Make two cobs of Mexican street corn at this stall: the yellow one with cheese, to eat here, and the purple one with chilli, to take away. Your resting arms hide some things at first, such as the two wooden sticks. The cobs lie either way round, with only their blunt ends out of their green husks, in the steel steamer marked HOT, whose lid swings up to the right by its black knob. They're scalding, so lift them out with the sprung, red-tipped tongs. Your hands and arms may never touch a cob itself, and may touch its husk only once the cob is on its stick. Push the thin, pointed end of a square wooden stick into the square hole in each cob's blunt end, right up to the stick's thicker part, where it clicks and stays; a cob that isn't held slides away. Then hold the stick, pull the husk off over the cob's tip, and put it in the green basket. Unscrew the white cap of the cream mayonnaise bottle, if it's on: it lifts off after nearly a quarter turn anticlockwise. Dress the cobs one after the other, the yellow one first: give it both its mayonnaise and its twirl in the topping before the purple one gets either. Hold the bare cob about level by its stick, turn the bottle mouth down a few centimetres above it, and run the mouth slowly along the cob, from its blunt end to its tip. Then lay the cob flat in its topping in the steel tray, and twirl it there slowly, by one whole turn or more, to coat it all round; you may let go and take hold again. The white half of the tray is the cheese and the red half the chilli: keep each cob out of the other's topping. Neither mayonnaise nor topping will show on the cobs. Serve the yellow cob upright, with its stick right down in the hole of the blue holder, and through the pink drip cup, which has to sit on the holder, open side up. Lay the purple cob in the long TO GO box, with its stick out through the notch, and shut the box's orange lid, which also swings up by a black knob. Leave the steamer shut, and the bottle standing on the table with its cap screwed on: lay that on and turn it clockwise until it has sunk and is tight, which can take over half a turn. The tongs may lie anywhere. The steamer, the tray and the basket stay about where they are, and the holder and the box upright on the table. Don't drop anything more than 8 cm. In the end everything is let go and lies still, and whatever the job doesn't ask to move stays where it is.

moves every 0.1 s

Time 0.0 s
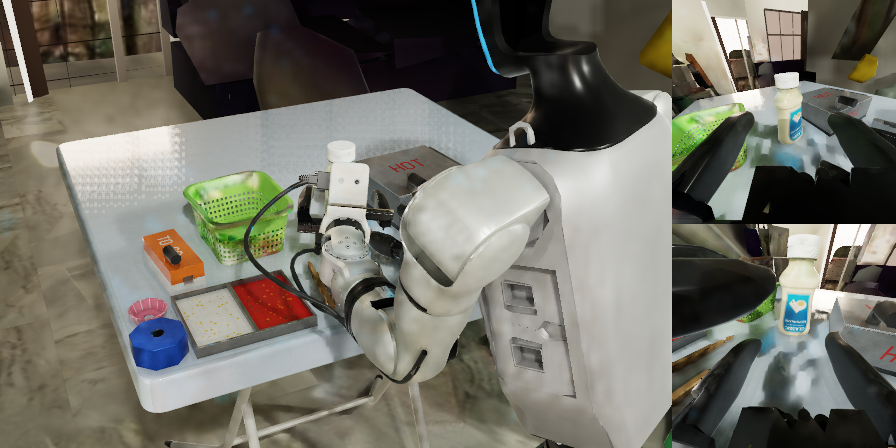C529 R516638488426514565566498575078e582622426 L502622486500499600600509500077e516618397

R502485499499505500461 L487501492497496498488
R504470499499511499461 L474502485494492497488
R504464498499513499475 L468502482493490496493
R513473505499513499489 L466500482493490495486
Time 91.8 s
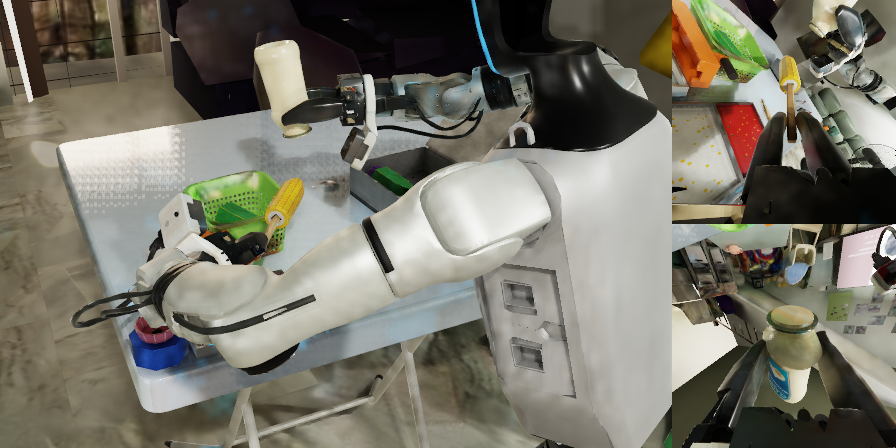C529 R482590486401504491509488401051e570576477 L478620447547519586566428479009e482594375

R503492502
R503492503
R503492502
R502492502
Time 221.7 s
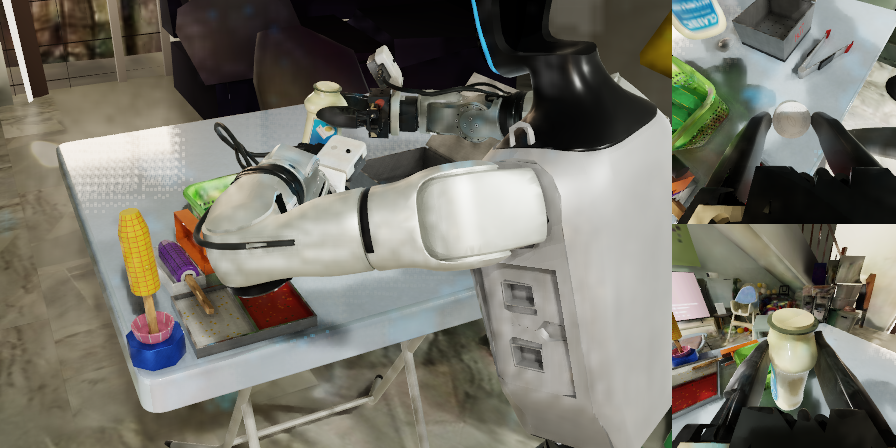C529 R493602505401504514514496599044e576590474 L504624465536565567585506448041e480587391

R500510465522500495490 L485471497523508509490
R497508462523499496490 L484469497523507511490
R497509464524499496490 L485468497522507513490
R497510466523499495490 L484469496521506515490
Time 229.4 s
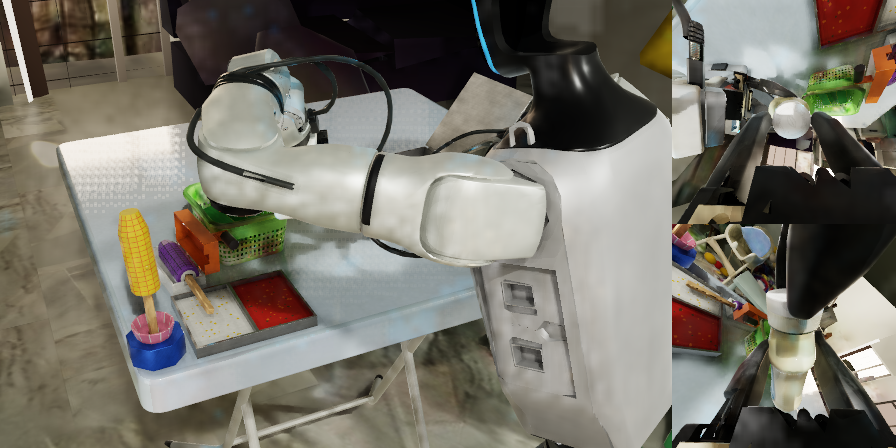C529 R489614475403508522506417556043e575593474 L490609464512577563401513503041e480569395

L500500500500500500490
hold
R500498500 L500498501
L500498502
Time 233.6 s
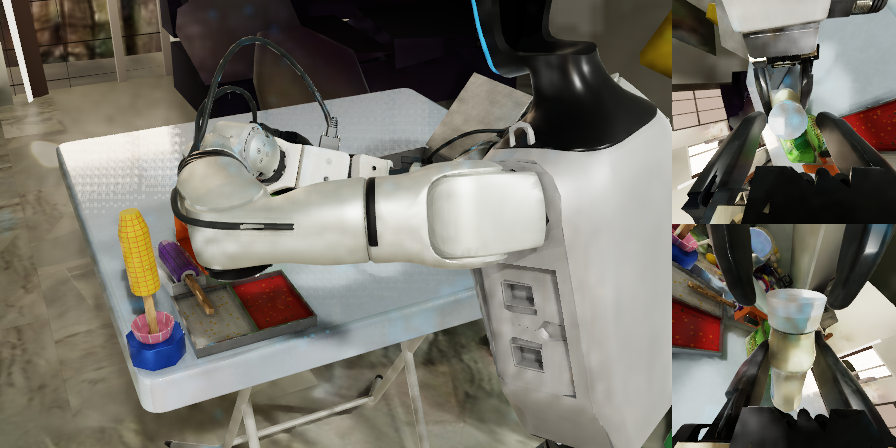C529 R489614474403508521505418556042e575593474 L491609464535556575488582444052e478579386

L501496500499491485500
L501496500500495492500
L501497500501499496460
L501497500501500498460
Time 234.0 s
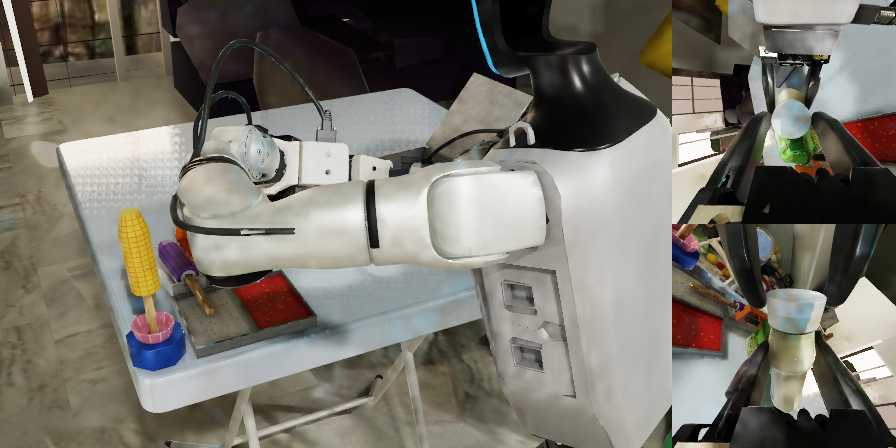C529 R489615474403508521505418557042e575593474 L491608465535554577498582443041e478580385

L501499499500500498460
L502498499500500498460
L501499499500500498460
hold
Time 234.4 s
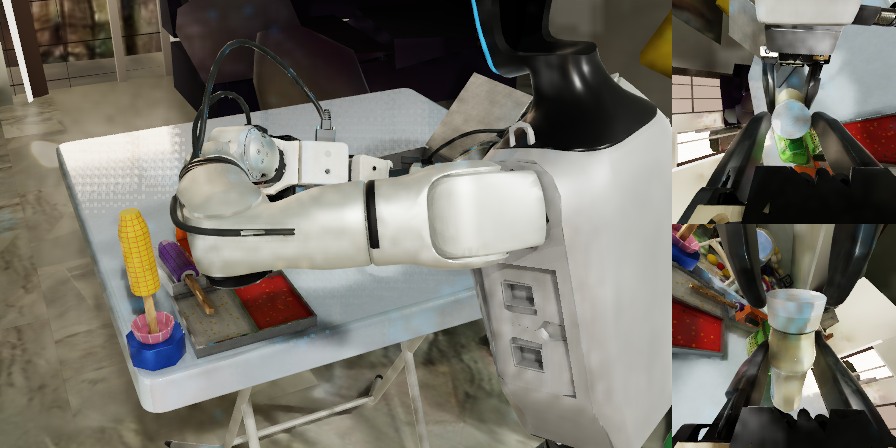C529 R488615474402508521505418557042e575593474 L491608465535554577499582443041e478580385

hold
hold
hold
L501499500501503504490
L501500501501506508490
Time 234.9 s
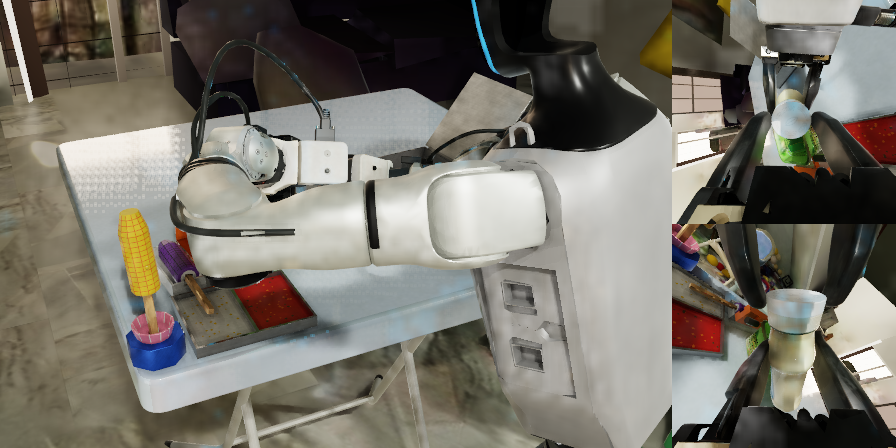C529 R488614474402507521506418556042e575593474 L491608465536553577498582443041e478580385

L502502502501508512490
R500503500 L502504503501509514490
R500503498 L500500500500500500490
R499503497 L500500500500500500490
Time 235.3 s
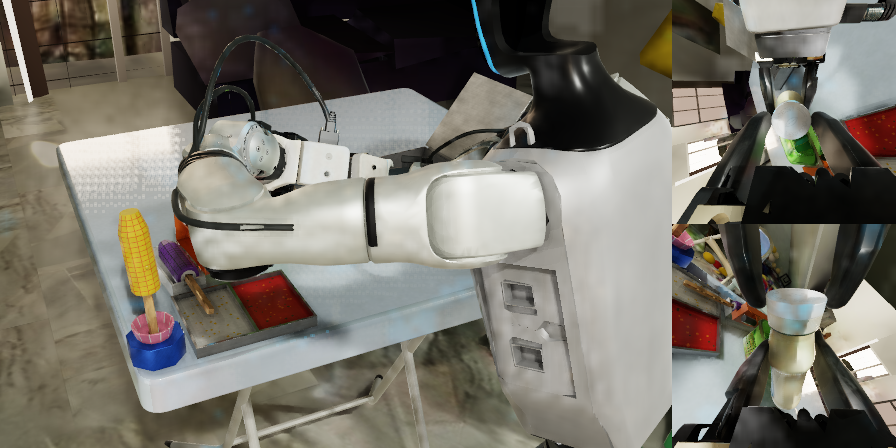C529 R489614475403508521506417556042e575593474 L492608465536555575489583445041e478579387

R499502497
L500497503
L500497503
L500497503501500501514
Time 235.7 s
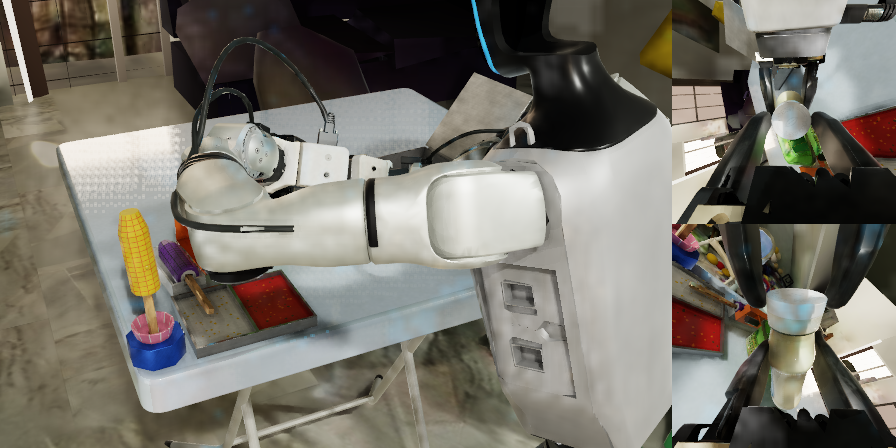C529 R488615474403508521505418556042e574593474 L492608464537555575490582444041e478580386

L500497503501500501514
L500497503501500501513
R500498499 L498499501
R500498498 L498501501
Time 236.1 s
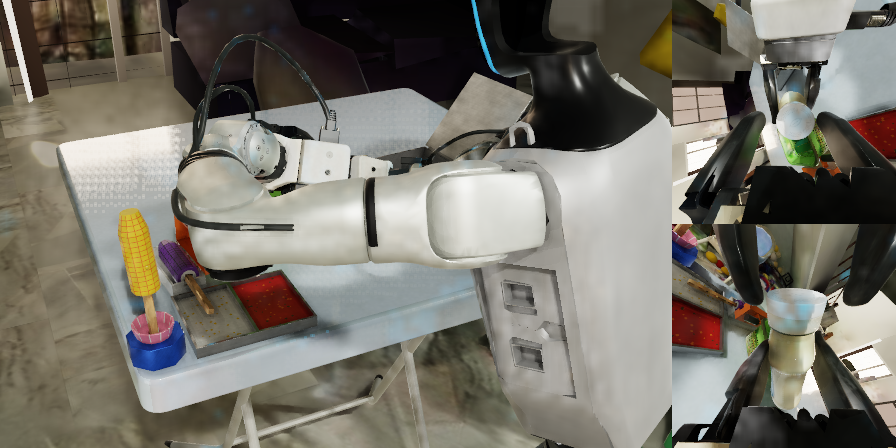C529 R489615475403509522505417556042e574593474 L492607465537554575490583445053e478579386

R500498498
R500498499
L498492487
L497484475
L500482474
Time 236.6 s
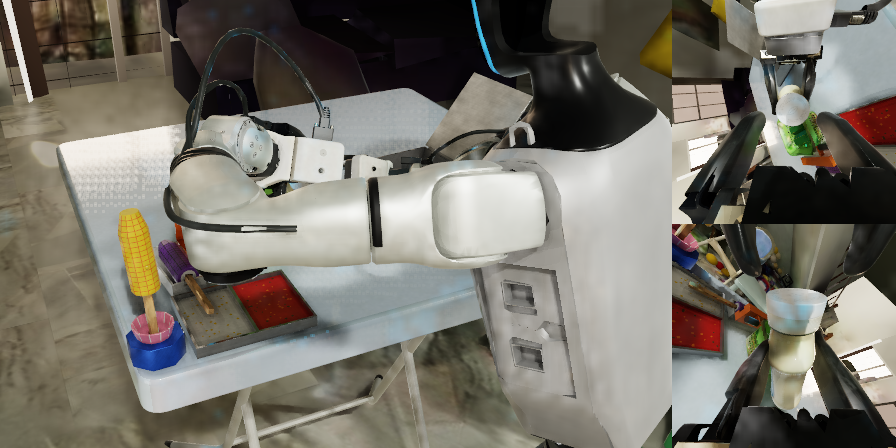C529 R489615474403508521505418557042e575593474 L489604460534555576489583445053e478577382

R503500504493502501490 L503491487502494495500
R507500507485503502490 L500501496503486493500
R509501510479504503490 L495505500504480491493
R510501510477503504490 L495505501505479491493
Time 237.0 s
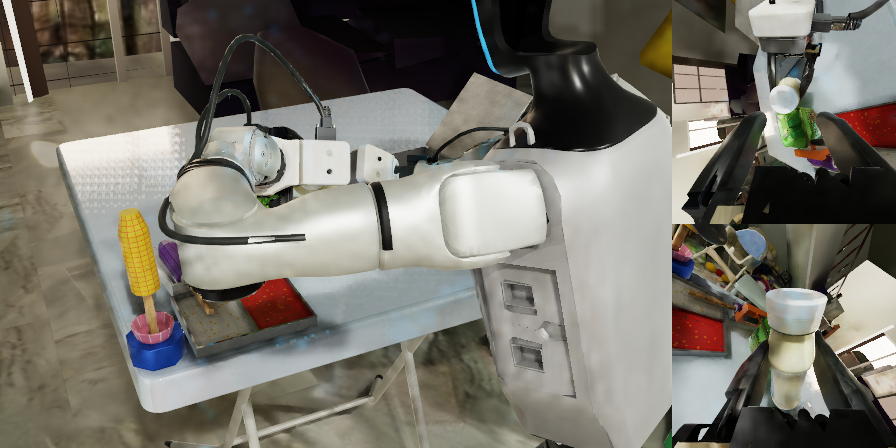C529 R491615476403510523509428569042e577593473 L489604458525550583503585447050e478577375

R509501510477503504490 L494506501505479491491
R510502512478504504490 L492507501505478491495
R509503512478504504490 L491508502504478491493
R510504512477504504490 L490509501504478492495
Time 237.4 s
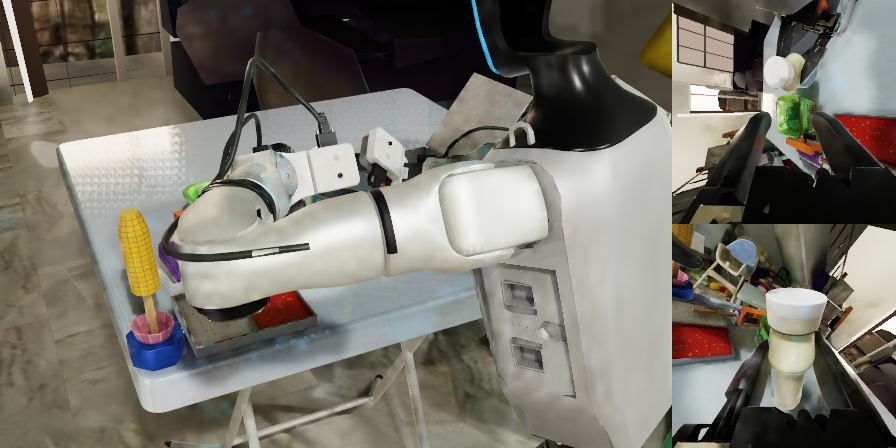C529 R494616480404511524515449585042e581593472 L486606459507543590524587456041e478580373

R510506513477504504490 L491510501504478492493
R511506514477503504490 L491512501504478492495
R511508514478503504490 L491512502505478491493
R512509515478504504490 L489513501504478492495
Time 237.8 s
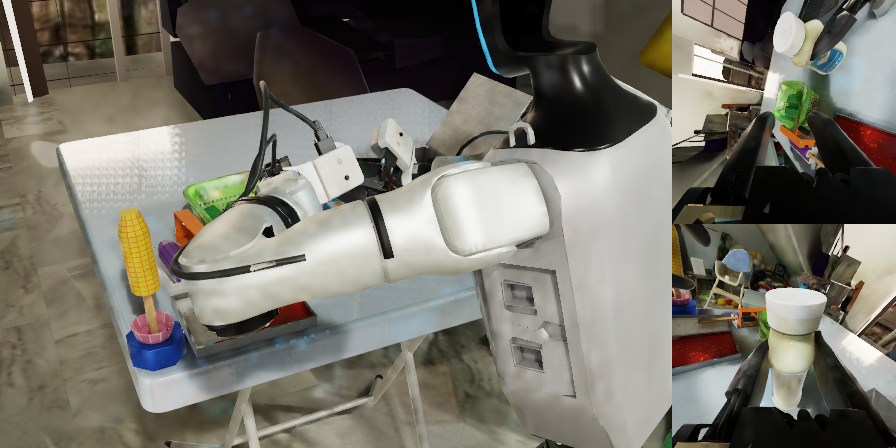C529 R498619484404514525520473594042e584594471 L483610461488538592542585470033e479585375

R512511515478504505490 L489513501504478492493
R513513515477504505490 L488514501504478492495
R509514512483503504490 L488515501504477492494
R506514507489502503490 L487515501504477492500
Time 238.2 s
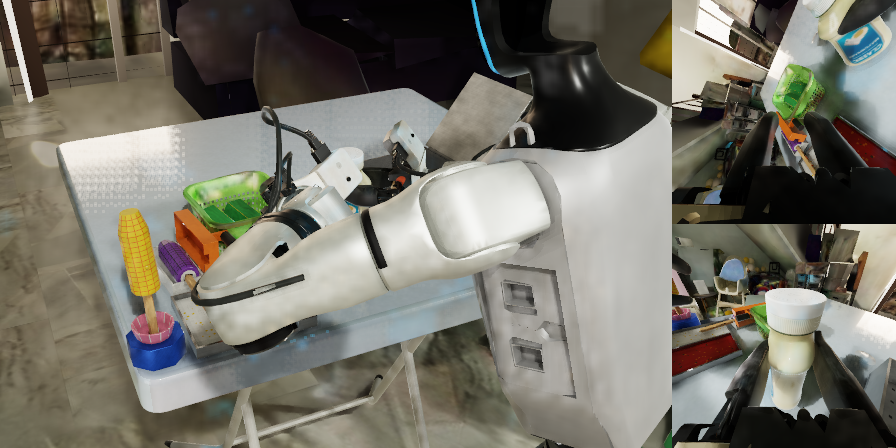C529 R502624488405516526526495597042e586596470 L481614462469535588557581488025e482594381

R503515502495500502490 L485516502504477493500
R502517501 L484517501504477493500
R501512500 L485518502504478493500
R502508499 L485519502503478493500
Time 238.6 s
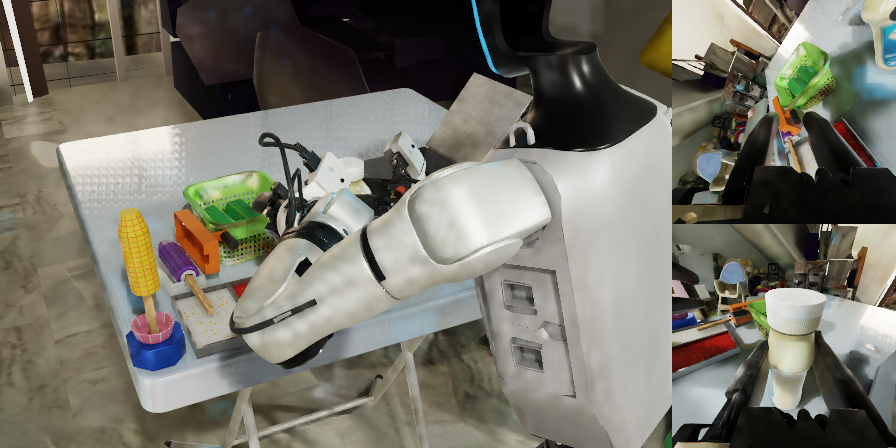C529 R502628489405515526526499596042e585599469 L476620464450535579565575509024e488603388

R502504498 L485520503503478493500
R502503497 L485521503503478493500
R502503497499499499533 L485522504504478492500
R502503497499499499533 L486522505504478493500
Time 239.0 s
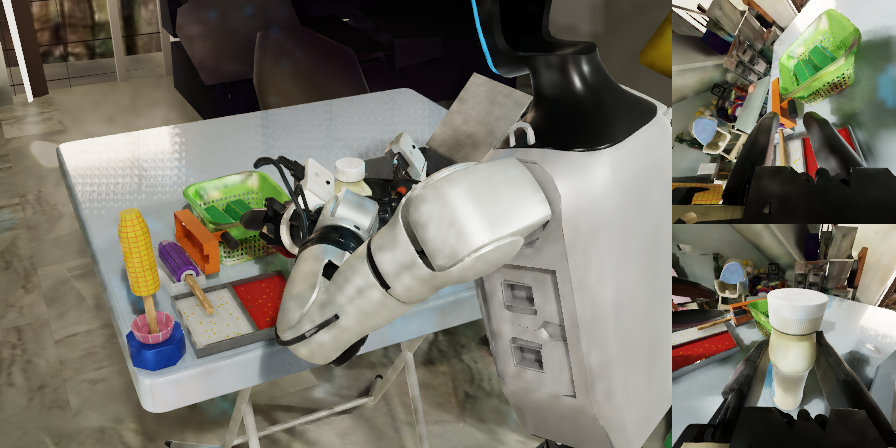C529 R502627489405515526526499597056e585599468 L472627466434538565568568530024e496609394

R501503498499500499528 L490515503503486496500
R502506499499500498508 L495507500501494500500
R515501496
R528495493 L503499500
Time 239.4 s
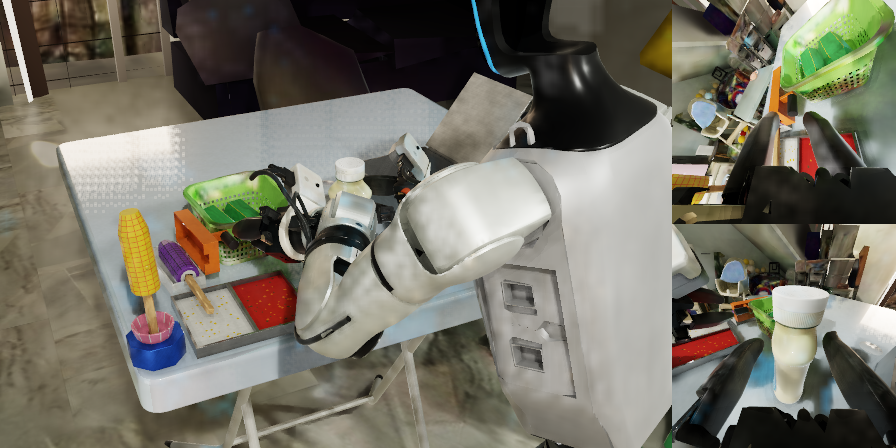C529 R505628488405517525525498597073e587597468 L469630466429539559566565537024e499610398

R534487490 L503499500
R532481489e528479494 L503499501
R533484499502505502491e525481493 L504499502
R533485511504509502491 L503500501
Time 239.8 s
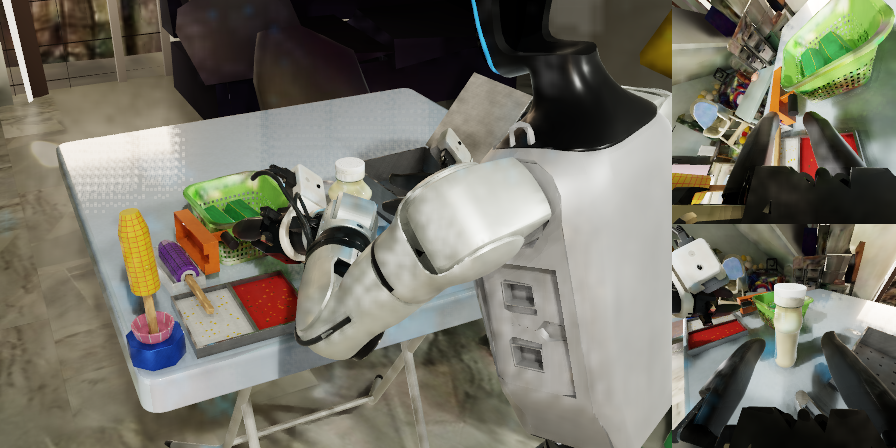C529 R519625486406518529529498596068e597590466 L469630466429538559566566537024e499610397

R529486518507510502494 L502500501
R531489520506512501488
R534491520506512500489
R534492520506512499494
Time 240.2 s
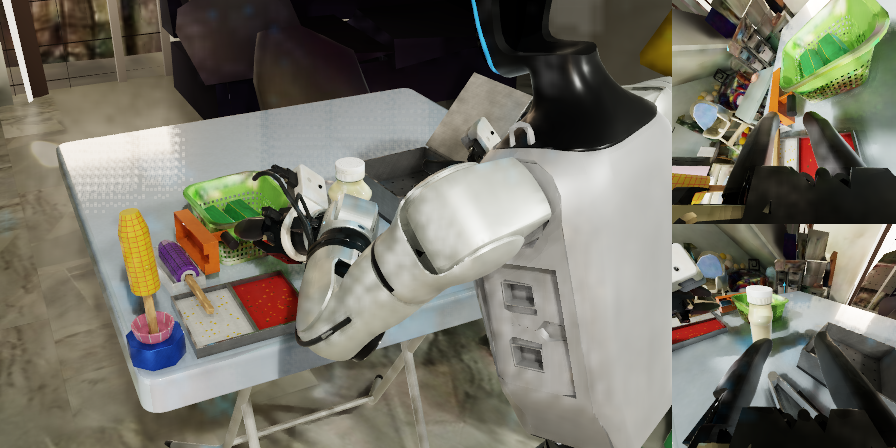C529 R529623492410517541540492591055e601585465 L470630466429538559566566537024e499610397

R534492521506512500489
R535493523506513499489
R535494522506513499494
R536493523506513499489
